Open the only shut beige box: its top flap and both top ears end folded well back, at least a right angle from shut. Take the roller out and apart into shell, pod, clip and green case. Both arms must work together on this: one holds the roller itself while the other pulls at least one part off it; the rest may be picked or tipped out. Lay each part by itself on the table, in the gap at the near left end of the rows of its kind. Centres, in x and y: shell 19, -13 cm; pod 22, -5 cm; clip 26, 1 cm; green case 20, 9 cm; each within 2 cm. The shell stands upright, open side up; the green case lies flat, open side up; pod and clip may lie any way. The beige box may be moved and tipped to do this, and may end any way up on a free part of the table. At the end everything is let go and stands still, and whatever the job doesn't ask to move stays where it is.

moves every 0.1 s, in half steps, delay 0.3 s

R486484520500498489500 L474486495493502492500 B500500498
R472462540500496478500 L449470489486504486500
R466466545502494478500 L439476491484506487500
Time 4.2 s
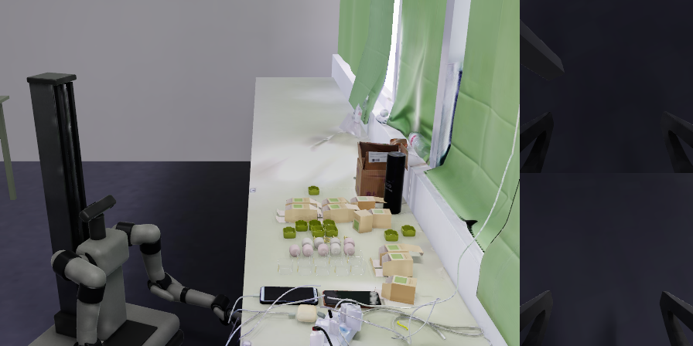C520 R454875619563567461467478408090e349820672 L508871754574566486465521409089e393819785

R457474538500496478500 L434486501487504488500
R459464539499496475500 L435476497485504484500
R465464543500496478500 L439474491486506486500
R462468542500494478495 L438478495486506486495e422512508
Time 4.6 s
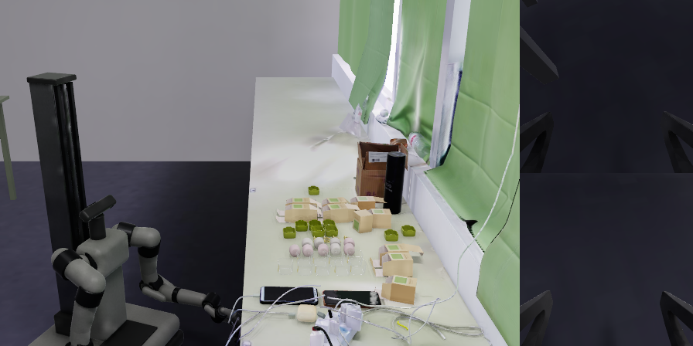C520 R450868627572559464467484407090e339823676 L500865752579557479464516408089e382822788

R461460543499494475495e434506546 L436472494484506485495e417508506
R462466542500496478500e440504546 L439476491484504487500
R459462550502494478500 L433472487484506485500
R459446556502494471500 L426458485480508482500
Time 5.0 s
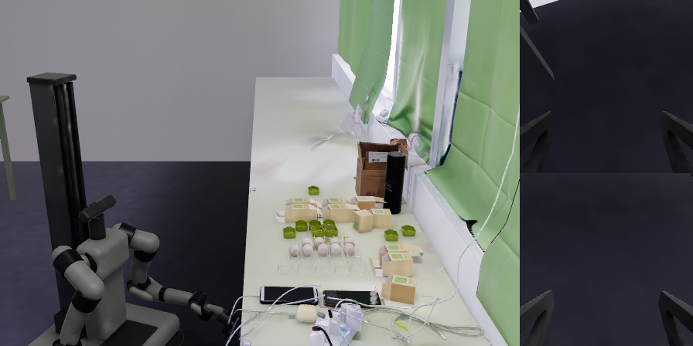C520 R444861635582547467468489406086e326824683 L489858751585545471462511408086e368824792

R458436554502494471500 L426450485481508484500
R461442549502494476500 L432454489484506487500
R470434539499494481500 L447442490487506488495
R477430534500494483500e454482496 L456438491490506491495e465482532
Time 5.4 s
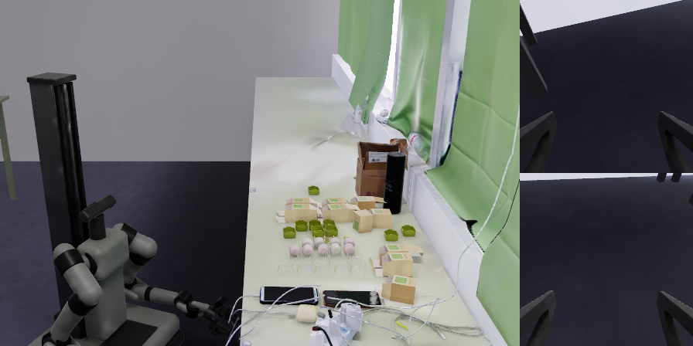C520 R436852645590532470470496405084e314824691 L476850749588530463460505408085e353824794

R481424524500496487500e462482484 L469432490493504492500e481482535
R484422515497498493500 L476430494495502493500
R492420507 L486430497
R500418504495492498500e495370305 L494428496501508497500e623372650
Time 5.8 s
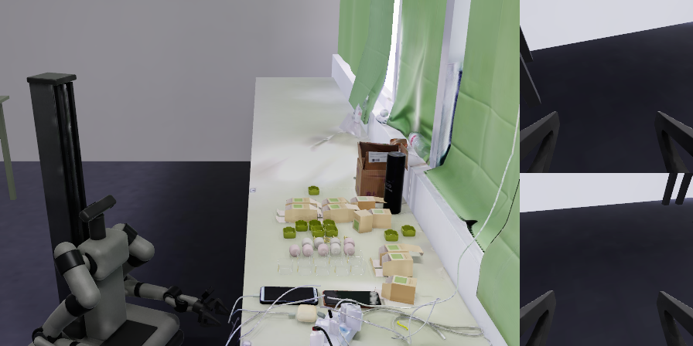C520 R431839652594520474473500404084e304820691 L466837747589519459458501409080e345820800

R500432506496494501500e503406418 L495438493504506500500e566400567
R498432507 L495440493502504499500
R498454505 L495458498501500502500
R498438505 L497446499500502500500
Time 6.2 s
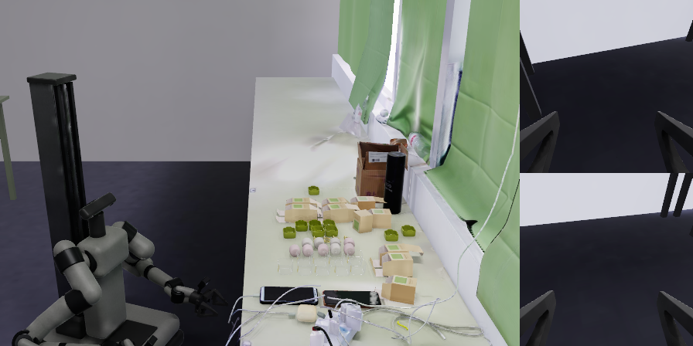C520 R429826653595517474474500403084e300806667 L464825747589516457457499410080e357806821

R500454504e497460514 L496460500501500502500
R499436503 L497446497498500501500
R499452503 L496458500501498502500
R498438505 L497448499499500498500
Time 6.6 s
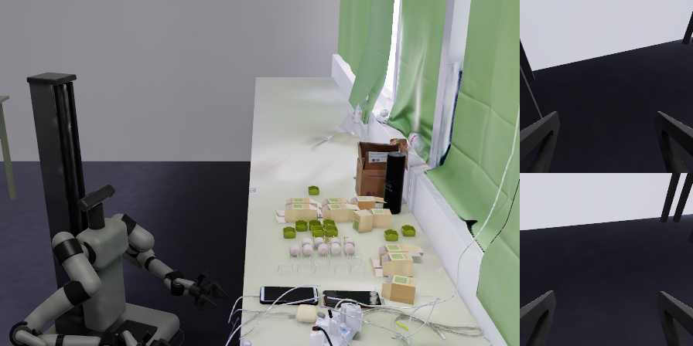C520 R429819654595517475475500403084e300797665 L464818746589516457456500410080e359798822

R498452505e497460514 L496460500501500502500
R498436505 L497446497497502499500e507442508
R497454503 L495460498501500502500
R500438504 L497446497500502500500
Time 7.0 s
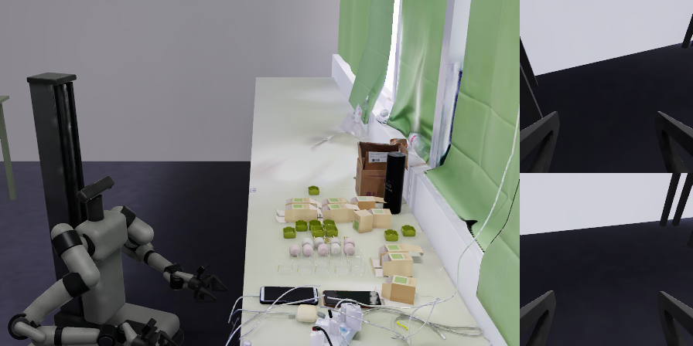C520 R429810654595518475475500403084e300788665 L464809746589516457456500410080e359789822

R499452503e497460510 L496462500501500504500
R497438503 L497448499497502499500
R499454503 L496460500501500502500
R499440503499498496500 L497446499497502499500
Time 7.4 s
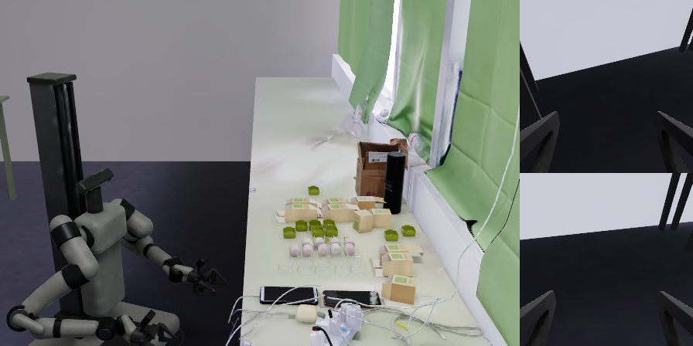C520 R429802654595517475475500403084e300780665 L464801746588516456456500410080e359780822

R498452505499500498500e495460510 L496460500501500502500
R500440504499498496500 L497446499497500499500
R500454504502500499500 L497460499501498502500
R498438505e501440485 L497446497500502500500
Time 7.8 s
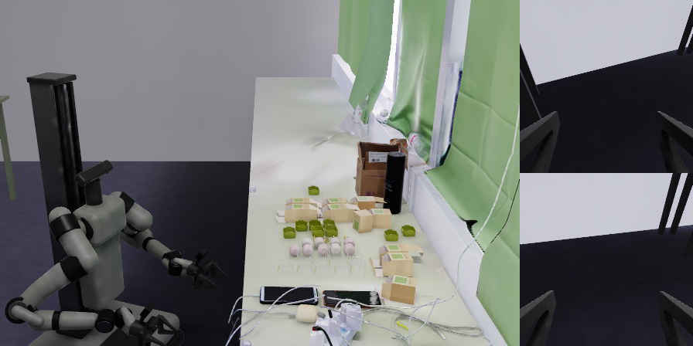C520 R429795654595517475475500403084e300772665 L463793746588516456455500411080e359772822

R500452504 L495460498501500502500
R499436503 L497446499497502499500
R499452503e498458511 L497458499501500502500
R499436503 L497446499499502498500
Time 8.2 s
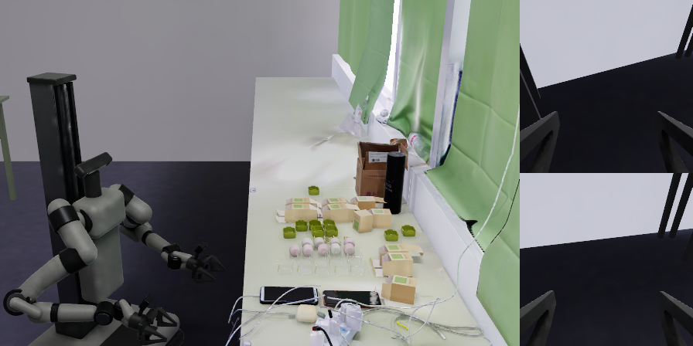C520 R429787655595517476475500403084e300764666 L463786746588516456455500411080e359765822

R499452503 L496458500501500502500
R498438505 L497446497497500499500
R498452505 L495460498501500502500
R499436503499500498500 L497446497499502498500e507442506
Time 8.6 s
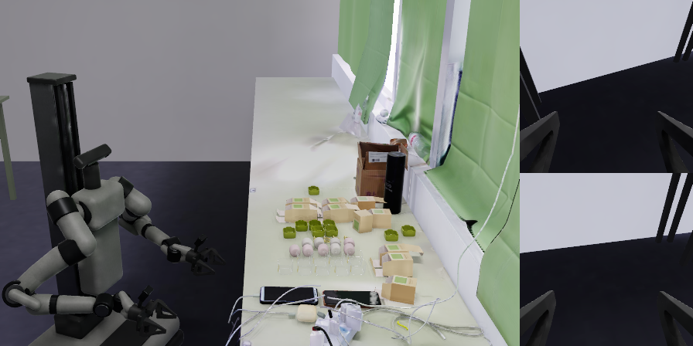C520 R429779655595517475475500403084e300757666 L463778746588515455455500411080e358757823

R498452501 L496460500501500502500
R497438503 L497446499499500498500
R499452503e495458510 L496460500501500502500
R497438503 L497448499498502501500
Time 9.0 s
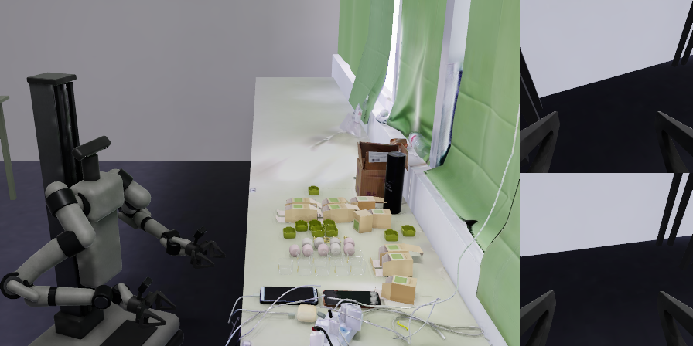C520 R429771655596517476475500403084e300748665 L463769746588515455455500411080e358748823

R497454503 L495460498501500502500
R500442504499498498500 L495448498500502500500
R497454503500500500500 L495460498501500502500
R499440503501498497500 L497446497497500499500
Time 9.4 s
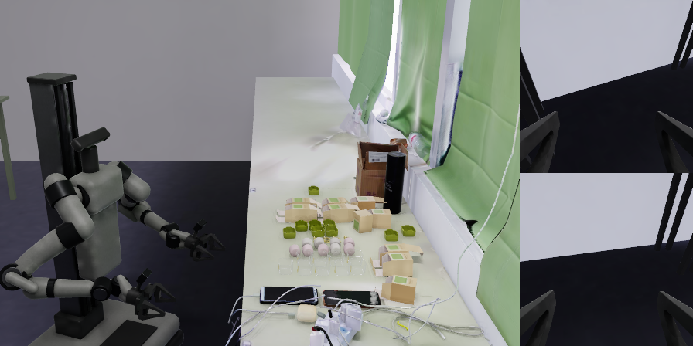C520 R428763655596516476475500403084e300741666 L462762746588515455455500411080e359740823

R497454503502500499500e495458510 L496460500501498502500
R499440503501498497500 L497446499499502498500
R497454503500500500500 L495460498501500502500
R499436503 L497446497497502499500
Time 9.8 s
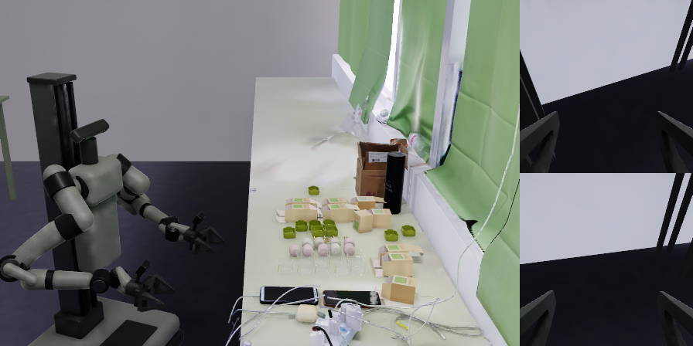C520 R428755656596516477476500403084e299732665 L462754745588515455454500411080e359732823

R498450501e497462516 L496458500501500502500
R499436503 L497446497497502499500e507442506
R499454503 L495460498501500502500
R500440504499498498500 L497446499499500498500
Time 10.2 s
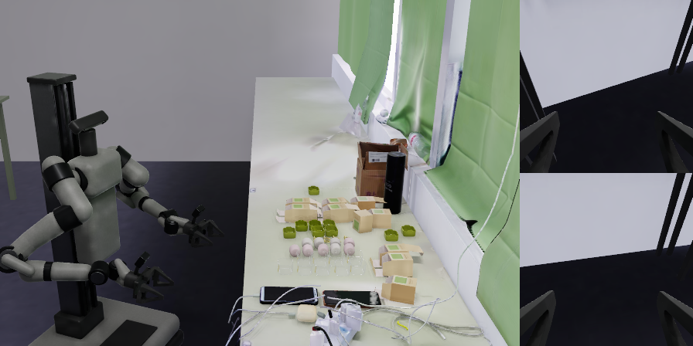C520 R428748656596516477477500403084e299724665 L462746745588515455454500411080e358725823

R500452504499500498500e496460512 L496460500501500502500
R499436503 L497446499497502499500
R499452503 L495460498501500502500
R498438505 L497446497498502501500
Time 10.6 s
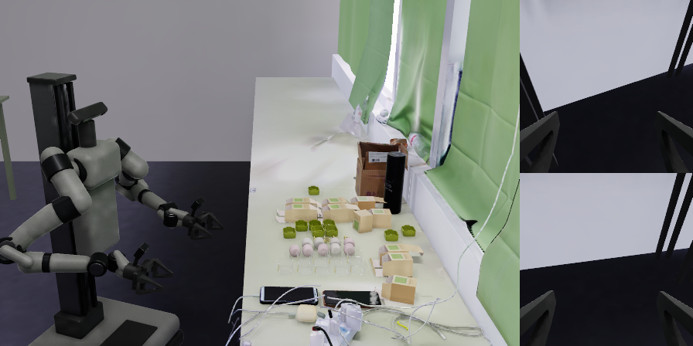C520 R428740656596516477477499403084e299716665 L461738745588515455454500411080e358716823

R500452504e496460512 L496458500501500502500
R499438503501498497500 L497446499499500498500
R497454503502500499500 L497458499501498502500
R500440504499498498500 L497446499499502498500
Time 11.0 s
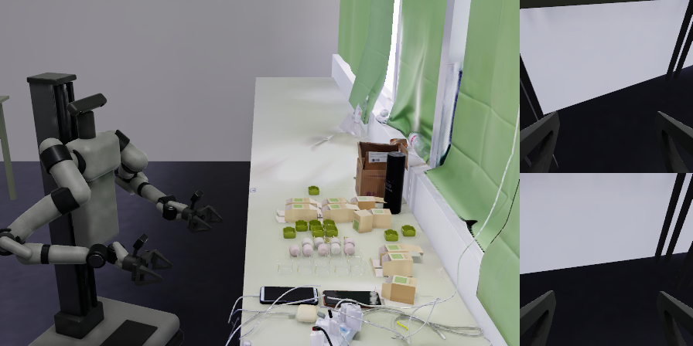C520 R428732657596515477477499403084e299708665 L461731745588515454454500411080e358708823

R499450503500502500500e496462517 L496458500501500502500
R499438503 L497446497499502498500
R498454501 L497458497501500502500
R498438505 L497446497497502499500e509444507
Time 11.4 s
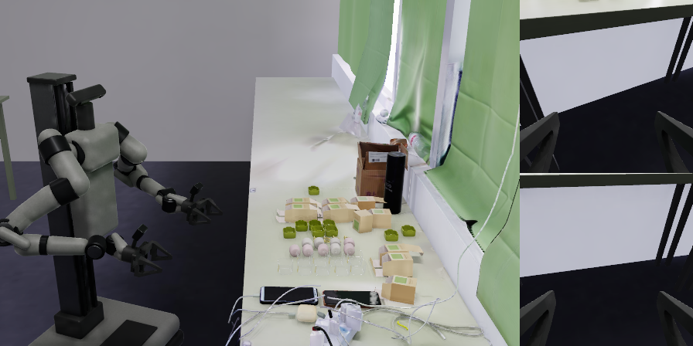C520 R428725657596516478478500402084e299701664 L461724745588515454454500411080e358702823

R498454505e495460510 L495460498501500502500
R499440503500498496500 L497446499499500498500
R499454503500500500500 L496462500501500502500
R500440504499498496500e501440487 L497444499497502499500e507444506
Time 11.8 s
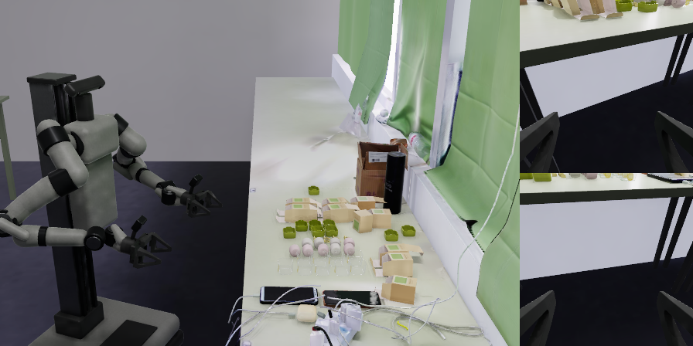C520 R428716657596516477477500403084e299692665 L461715745588514454453500412080e358692823

R499450503499500498500 L496458500501500502500
R500436504 L497448499500500500500
R500452504e496460512 L496460500501498502500
R499436503 L497446499497502499500
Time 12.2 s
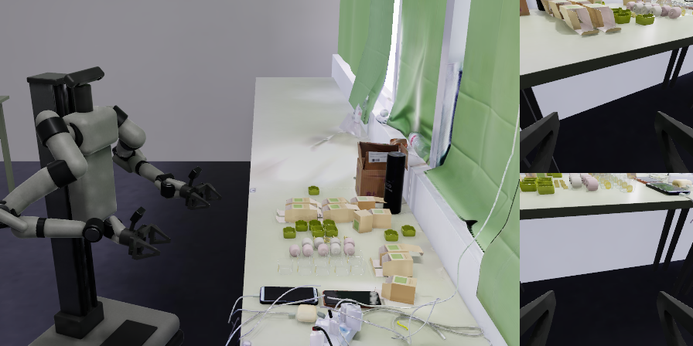C520 R427709658596515478477500403084e299684665 L460707744587514453453500412080e358684824

R499454503 L495460498499500503500
R499440503501498497500 L497446497497502499500
R499452503502500499500 L497458497501500502500
R501438502499498498500 L497446497499502498500e509442507
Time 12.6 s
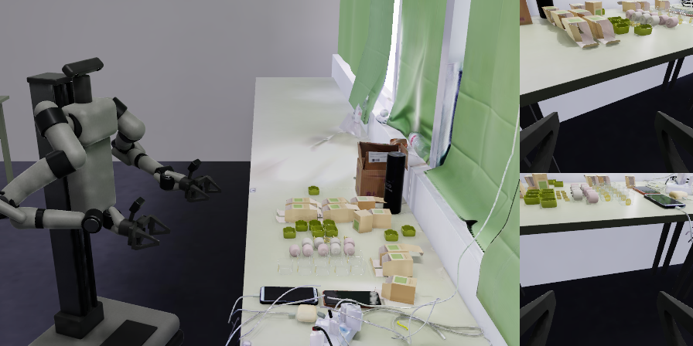C520 R427701658596515477477499403084e299678665 L460700745588514454453500412080e358678823

R499452503500500500500e496460512 L496458500501500502500
R499440503499500498500 L497444499499500498500
R498454501500500500500 L497458499501498502500
R499438503 L499446498497502499500
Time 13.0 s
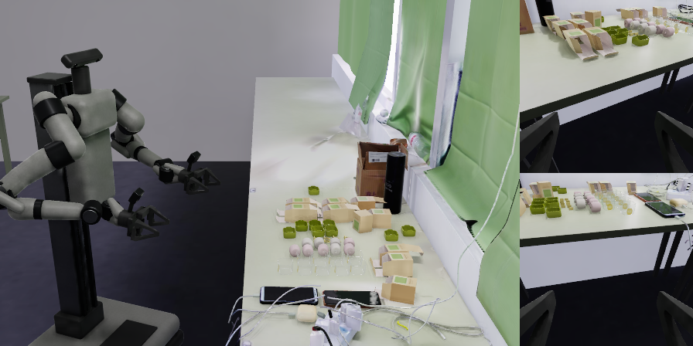C520 R427693658596515478478500402084e299668665 L460691744587514453453500412080e358669824

R499450503e497460514 L497458499501500502500
R499434503 L497446499499502498500e507442508
R499452503 L496460500501500502500
R500438504 L497446499497502499500
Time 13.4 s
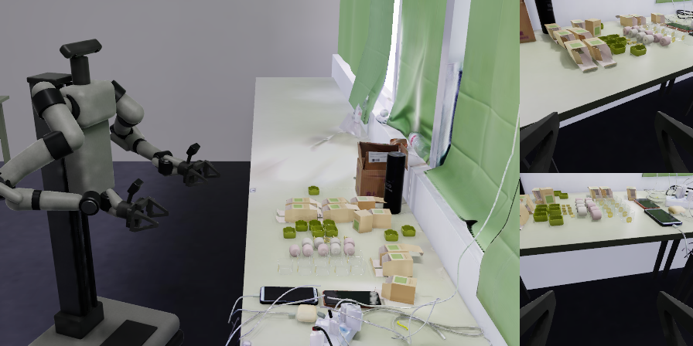C520 R427685658596515479478500402084e298660664 L459684744587514453453500412080e358661824

R499452503e496462512 L496460500501500502500
R499438503 L494448496
R503428501500496494500 L496438495497504499500
R500440504500498500500 L495446498501502502500
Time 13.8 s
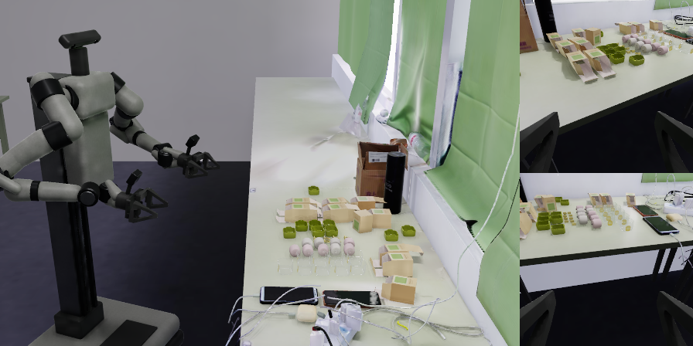C520 R427679659596515479478500402084e298653664 L459677744587513453452500412080e358654824

R501448508500494504500e498442505 L496454495504506505500
R504448511500488506500 L498454490507512506500
R509458514499478509500 L500464483509522507500
R512472515498472511500 L501478480512528508500e575420545
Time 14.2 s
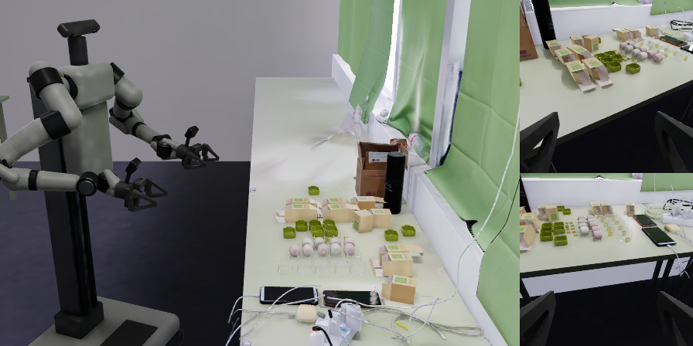C520 R427669659597514479479500402084e298644664 L459668744587513452451500413080e358644825

R518490519493464515500 L501496474514534510500
R521500522495462515500 L498508471514538510500
R519506521496462517500e523470464 L499512475515538511500
R517510517496462517500e525470465 L502516478515538511500e542468510
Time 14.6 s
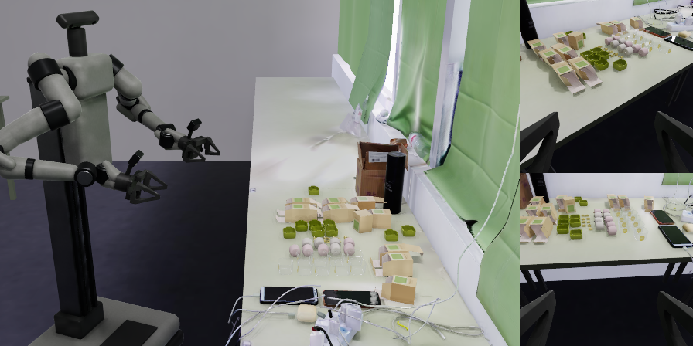C520 R428664661597523494494498400084e300631655 L459662741578521441439502421080e367630830

R519506516496464517500 L503512475515538511500e546470504
R519506516496464517500 L502512478515536511500
R517504517495466515500 L503508480514532510500
R515504511496470512500 L503508484512528508500
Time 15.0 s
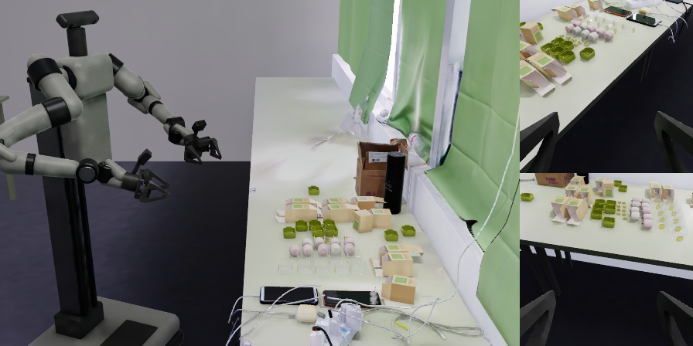C520 R432666665592534518521497402084e306624647 L458665735557533425420503440080e377623833

R512500510497476510500 L504506488511524507500
R512500508495478510500e533474479 L507506489510522505500
R512500508497478510500e532478482 L504504488508520505500
R512498504495478508500 L506502487508520505500e533482490
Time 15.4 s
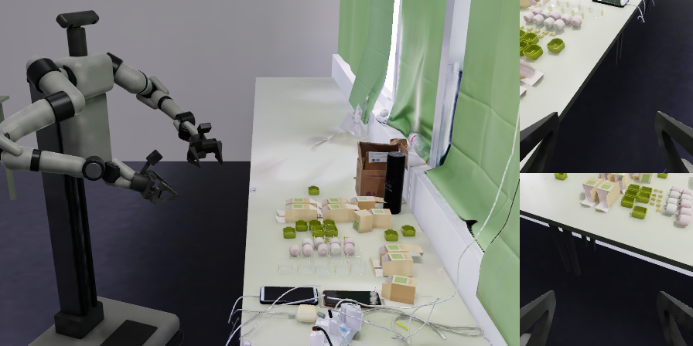C520 R435668668582543537542499409084e313619641 L458667731538543418409501459080e385618833

R511496502496484506500 L505500490506516504500e529482491
R507494506501492502500 L509496496504508499500
R503494503 L504498500
R501496504
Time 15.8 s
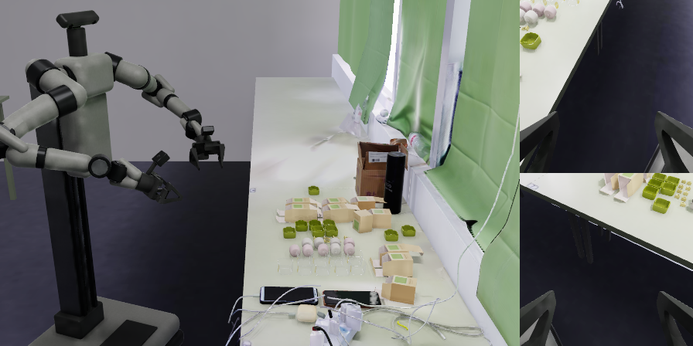C520 R436669670573550547555500416084e318616638 L458669728523549416404499473080e391616831

R501496504
R501496504
hold
hold
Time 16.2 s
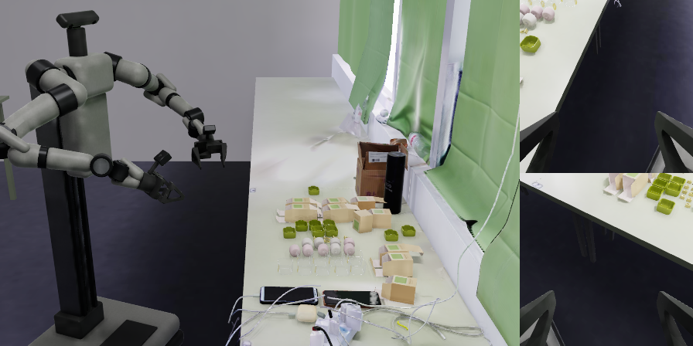C520 R437669670571550549556501417084e319616637 L460668728522550416403501474080e392615831

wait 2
B505500500
B510500500
B515500501
B518501501
B519501501
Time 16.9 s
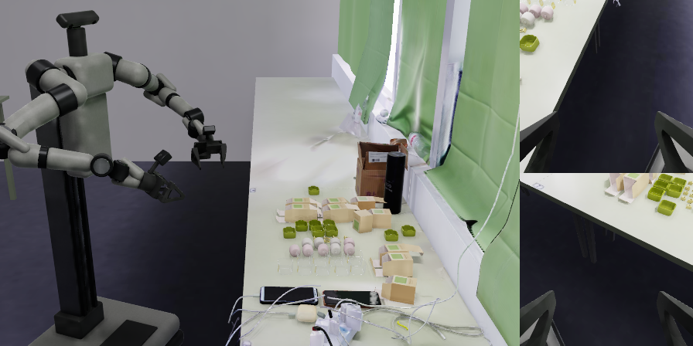C520 R437669670571550549556501417084e319616637 L459668728522550416403500475080e393616831

B519501501
B520501501
B520502501
B520502501
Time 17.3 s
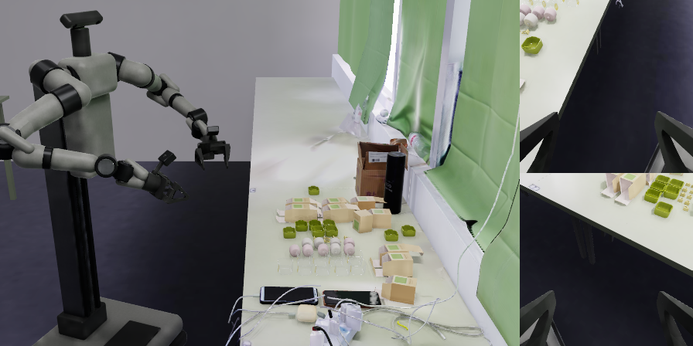C520 R441669669571550549556501417084e323616636 L463668726522550416403500475080e396616829

B520502501
B520502501
B519502501
B519502501
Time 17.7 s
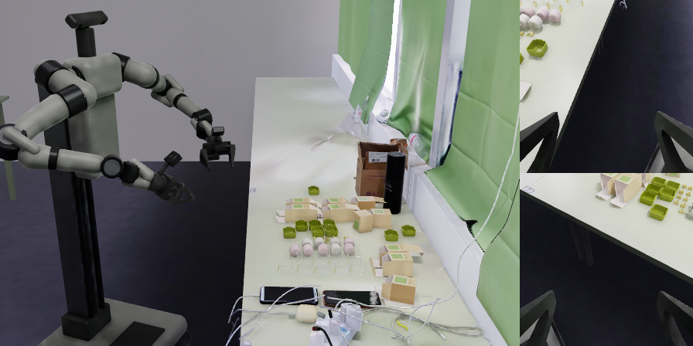C520 R446669667571550549556501417084e328616634 L468668725522550416403500475080e401616828

B519502501
B520502501
B520502502
B520502502
